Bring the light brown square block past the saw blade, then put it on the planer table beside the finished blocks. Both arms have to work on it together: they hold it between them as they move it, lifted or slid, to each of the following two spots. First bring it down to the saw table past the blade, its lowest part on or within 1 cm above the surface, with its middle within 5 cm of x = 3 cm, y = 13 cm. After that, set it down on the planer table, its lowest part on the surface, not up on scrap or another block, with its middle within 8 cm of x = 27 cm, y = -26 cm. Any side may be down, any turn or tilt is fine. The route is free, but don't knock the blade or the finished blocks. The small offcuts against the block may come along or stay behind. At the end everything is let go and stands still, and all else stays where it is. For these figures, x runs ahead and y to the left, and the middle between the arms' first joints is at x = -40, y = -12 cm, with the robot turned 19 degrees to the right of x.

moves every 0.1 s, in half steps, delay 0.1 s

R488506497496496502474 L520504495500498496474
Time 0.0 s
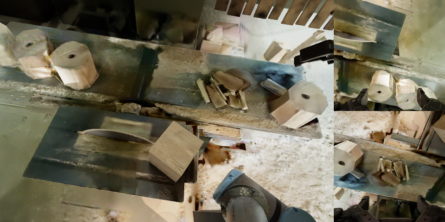C561 R599580330496588548401501490087 L395582310496588546401501488087

R476510492492490503474 L539510491499494492474
R457520487485484507474 L571518483499490486474
R443526482481476511490 L596526475499486480490
R423538476475470514488 L631536467498480472490
R408548471469462516500 L655546461498478468500
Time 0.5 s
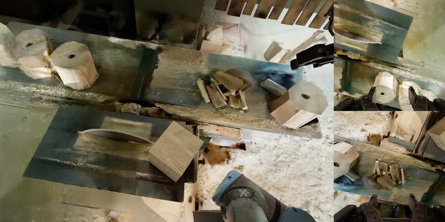C561 R595582329491590543401498484061 L402584308499589546401506485061

R394560466465458518500 L678558457499474462500
R384568464463454519500 L692566452497472460500
R380578461461452519500 L700576448497470458500
R379584459458450521500 L704582447497470458500
R379590459458450521500 L706588447497470456500
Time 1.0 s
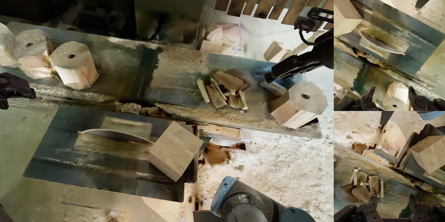C561 R579592324475594522408484465062 L429593302510588546407525472061

R379594459458450521500 L706592449499470456500
R379600459458452521500 L704598449499470456500
R381606459458452521500 L702602448499470456500
R383612459461452519500 L700606448497472458500
R383614459461454519500 L698610448497472458500
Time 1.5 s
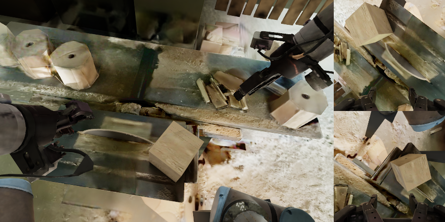C561 R561606318463593494422465448062 L459607295522585548421544458061

R385620460461454519500 L696614450497472458500
R387622460461454519500 L694620450497472460500
R393620460463456519500 L684618451497474462500
R398618463465458518500 L674616454499474464500
R410608467469464516500 L651606459498478468500
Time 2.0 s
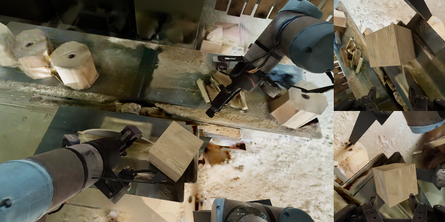C561 R544623313458585466440447440062 L489624288532580550439558447061

R422598472473468514500 L633596465498480470500
R435582477479474511500 L606580472500484476500
R447568480483478509500 L586566478499488480500
R465546485488486505500 L557544484499492486500
R479530490492490503500 L535528490501494492500
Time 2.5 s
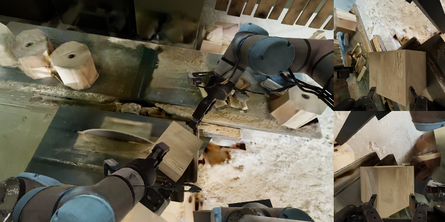C561 R533637309460576449453435440062 L508638283538575553453566441061

R488516495496496502500 L518514495
R494510498 L508508497
R496504500 L504504498
R498504500
hold
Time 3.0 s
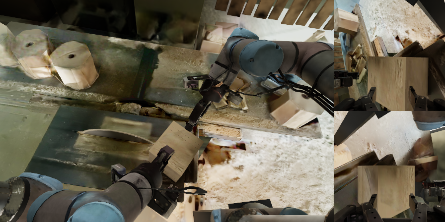C561 R531640308460574446456433440062 L511640282539574554456567440061

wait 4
R496512498 L500512502
R494524496 L498524502
R491542491 L500542506
R489554489 L499556508
R489562487 L503562510
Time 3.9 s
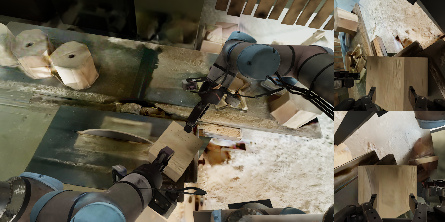C561 R530643307460574446456433440062 L512643282539574554456567440061

R489566487 L505566512
R489560487 L507560513
R489552487 L507554513
R489538485 L509538513
R489526485 L509526515
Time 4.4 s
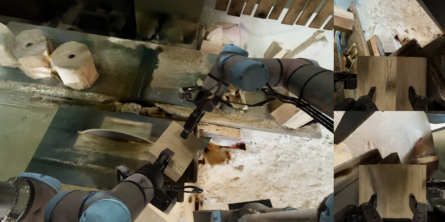C561 R528652306460574446456433440062 L512652284539574554456567440061

R491512487 L509512513
R491502489 L507502513
R493494489 L509490511
R493488489 L509482511
R493482489 L507476509
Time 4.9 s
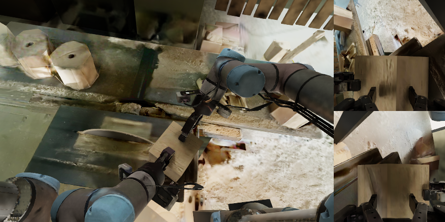C561 R527654304460574446456433440062 L513654285539574554456567440061

R493476489 L507470509
R493470489 L507462509
R495464490 L507456509
R495460490 L506452506
R495458490 L506450506
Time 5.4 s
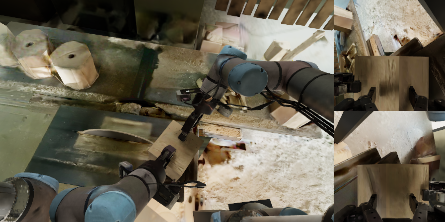C561 R527651304461575447455434440063 L514651286539575554455566440062

R495466490 L507458509
R495476492 L507468509
R495484492 L507476509
R495490490 L506482506
R495494490 L506486506
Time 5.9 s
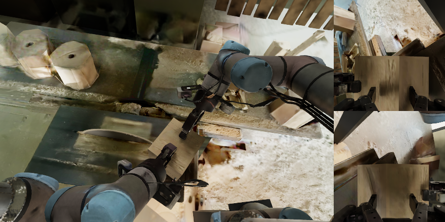C561 R527647304461575447455434440063 L514647286539575554455566440062

R495496490 L505488508
R495496490 L507488509
R495496490 L505488508
R495496490 L506488506
R495496490 L505488508
R495496490 L505490508
R495496490 L505490508
R495496490 L508490507
R495496490 L508490507
R495496490 L508490507
R495496490 L505490508
R495496490 L505490508
R489492483498506502500 L496486504500506498500
R484488477498512502500 L488480497500512496500
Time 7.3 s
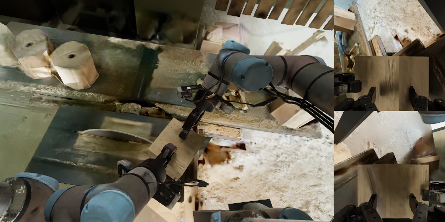C561 R527647304461575447455434439063 L514647286539575554455566440062

R470480466498522502500 L471472490500522496500
R461472453498530502500 L455468481500530496500
R444464442498540502500 L434462473500538498500
R431458433498548502500 L418456468500546498500
R413454424498554502500 L398454465502552498500
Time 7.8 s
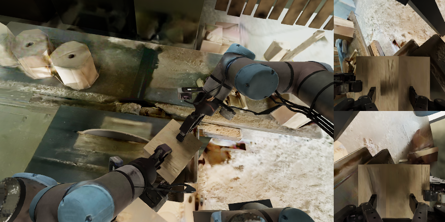C561 R524644300454575452449434446062 L508643284545575548448566446062

R399450421500556502500 L384452464502558498500
R389452424498556502500 L378452467502558496500
R383452427498556502500 L374452471502556496500
R378456433500552502500 L375456475500552496500
R378458441500548504500 L379458481500548496500
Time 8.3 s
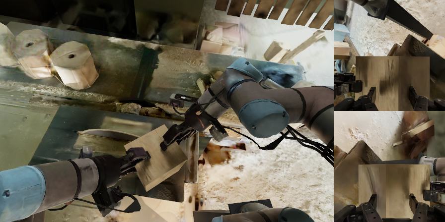C561 R510638290443575467435434462062 L491637279557575533435566462062

R379462449500542504500 L383462488500544496500
R379466455500538504500 L386466492502540496500
R382470461500534504500 L392470496502536496500
R384472468500532504500 L396472501502534496500
R386476472500530504500 L400476503502530496500
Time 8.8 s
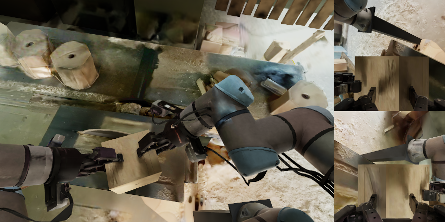C561 R494634284437575480428434478062 L473634277563576519428565477062

R385480476500528504500 L399480505500528496500
R387482480500526504500 L401482507500526496500
R389484484500524504500 L403484507500526496500
R387488488500522502500 L401488509500524496500
R386488492500522502500 L401490511502522496500
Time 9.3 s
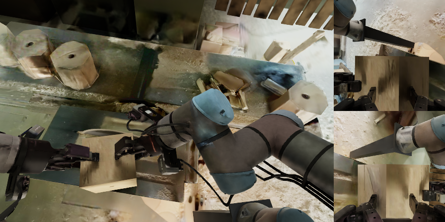C561 R478633281435575490426434489062 L457633278565576510425565488062

R384488494502520504500 L401492513502522494500
R382490498502520504500 L399494515502522494500
R378494501502520504500 L393498516502520496500
R371494503502520504500 L388500518500520496500
R363498508502518504500 L380504521500520496500
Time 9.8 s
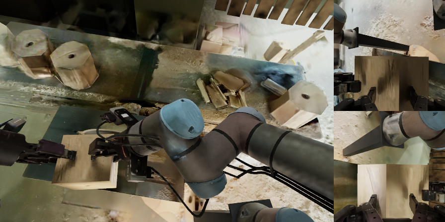C561 R463633281434575497425434497062 L441633280566575503425566496062

R355502512502518502500 L370508525500520496500
R344508517502518502500 L359516532500520496500
R338514524502518502500 L353522536500520496500
R331522532502516502500 L345532543500518496500
R329530540502516504500 L342540549500516496500
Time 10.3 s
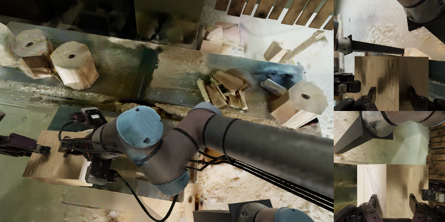C561 R442636283434575503425434505062 L420636284566575496425566504062

R342534545502512504500 L356546552500512496500
R356536548502510504500 L370548555500510496500
R382536546502506504500 L396548551500506498500
R403532543 L418546546
R433532533 L447544534
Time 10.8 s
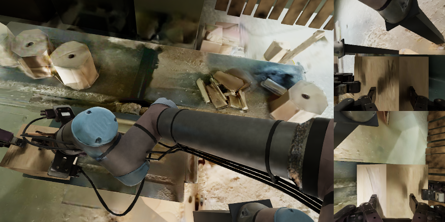C561 R421642289435575507425434510062 L399642291566575492426566509062

R454532523 L470544524
R471528514 L485540515
R481524509 L495536508
R486516505 L502528504
R488510503 L504522500
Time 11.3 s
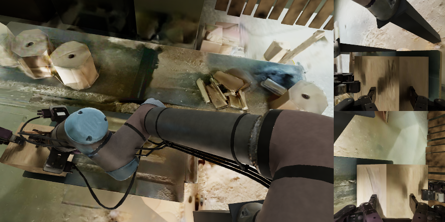C561 R416649292435575508425434510062 L394649295566575492426566509062

R490500501 L506514500
R492496501 L506508498
R492492501 L508502499
R492490501 L508500499
R492490499 L508500499
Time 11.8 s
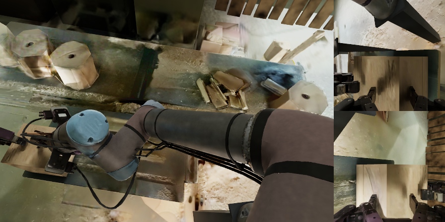C561 R415651293434575508426434510063 L393651295566575492426566509062

R492490499 L508500499
R492488499 L508498499
R492488499 L508498499
R492488501 L506498498
R490488501 L506498498
R492488501 L506498498
R492488501 L506498498
R492488501 L506498498
R492474501 L508484499
R492458501 L508470501
R496432506 L512442503
R497406510 L513418509
R507380521 L523390518
R514358531 L530368528
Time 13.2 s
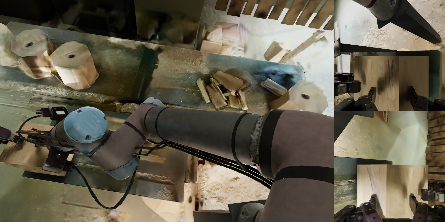C561 R416646293435575508425434510063 L394646295566575491426566509062

R529346548 L543354547
R539338565 L556346562
R554346584 L570354583
R567356601 L583362600
R578376616 L596384615
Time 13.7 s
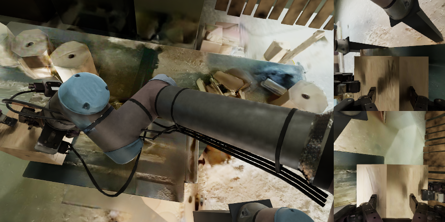C561 R421626300434575508426434510063 L399626303566575491426566509062

R587394629 L605400628
R594418639 L612424638
R598436645 L618442645
R602454650 L622462649
R603470652 L623476651
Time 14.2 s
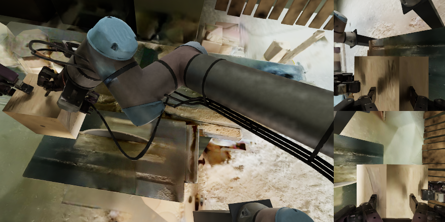C561 R434613320434575508426434510063 L412613322566575491426566509062

R603484652 L625492651
R603496652 L625502651
R602510650 L624516649
R602524650 L624526647
R600536648 L622538645
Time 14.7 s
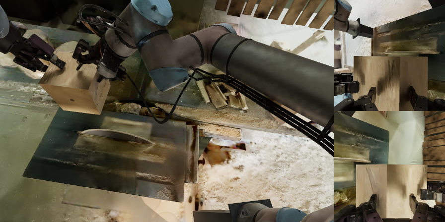C561 R450613343434575508426434510063 L428613345565575491425566509062

R598544645 L622546645
R596556643 L620556641
R594564639 L618564639
R591576635 L615576633
R587584631 L613584628
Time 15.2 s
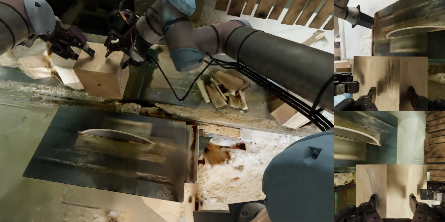C561 R465621364434575508426434510063 L444622367565575491425566509062

R581596624 L608596622
R576606616 L604606614
R563608601 L591608599
R550608584 L580606584
R535596565 L564594563
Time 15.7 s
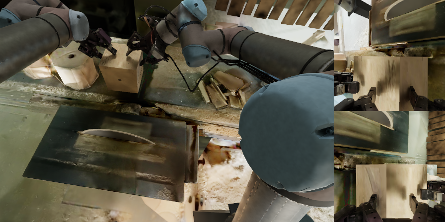C561 R478637382434575508426434510063 L456637385565575492425566508062

R523584548 L553584546
R512568531 L540568529
R503556518 L531556518
R497544510 L527544510
R494534506 L524534504
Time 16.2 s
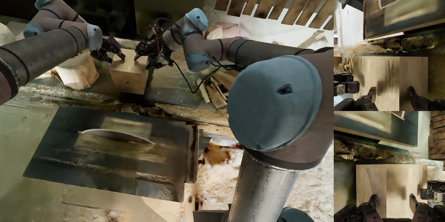C561 R483650389434575508426434510063 L461651392565575492425566508062

R492526501 L522526500
R490516499 L520518497
R490508499 L520508497
R490502499 L520502497
R490496499 L520498497
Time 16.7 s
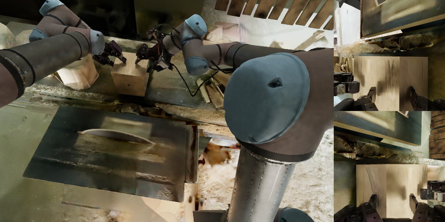C561 R483655390434575508426434510063 L461656392565575492425566508062

R490494499 L520494497
R490492499 L520494497
R490492499 L520492497
R490492499 L520492497
R490492499 L520492497
R490492499 L520492497
R490490499 L520492497
R490490499 L520492497
R490490501 L520492497
R490490501 L520492497
R490496501 L518496499
R492500499 L518500499
R494500500 L516502499
R496500500 L512502499
R498500498 L508500499
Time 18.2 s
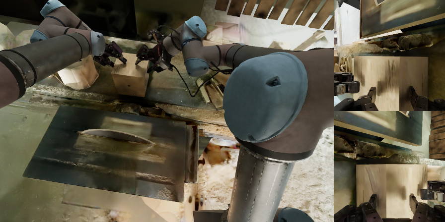C561 R484657390434575508426434510063 L462657392565575492425566508062

R502500498 L504500500
R512498497 L496498502
R520498497 L486496503
R532482496 L472484504
R544468497 L459470507
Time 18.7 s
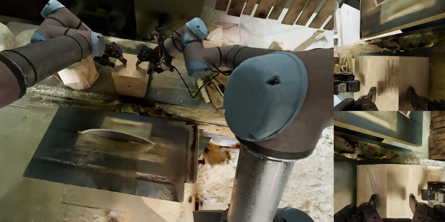C561 R484657389433574508426433510062 L461657392566575491426567509061

R554444496500502500513 L447446508500500500513
R561422494500500500513 L441422510500500500513
R565398493500500500526 L437396510502500500526
R567380493500500500526 L435378509502500500525
R563374492500500500515 L437372510502500500514
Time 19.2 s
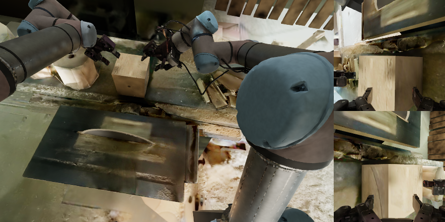C561 R492649388433574508427433510074 L454649393566574491426567509074

R561372494502500500513 L441370508502500500513
R550388496 L449388506
R542404497 L458404505
R530432498 L472432504
R518454499 L482456503
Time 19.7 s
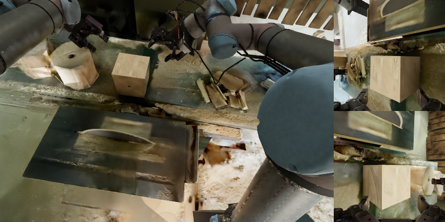C561 R500632387433574508427433510087 L446632394566575491426567509087

R512472501 L490472501
R506484500 L494484500
R504490500 L496490500
R504492502 L498494500
R502494502
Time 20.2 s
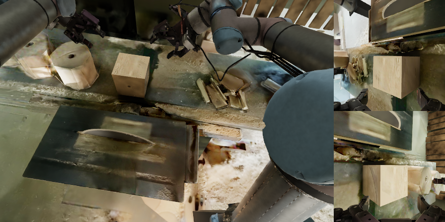C561 R502628387433574508427433509087 L444628395566575491426567509087

R502496502
hold
hold
hold
hold
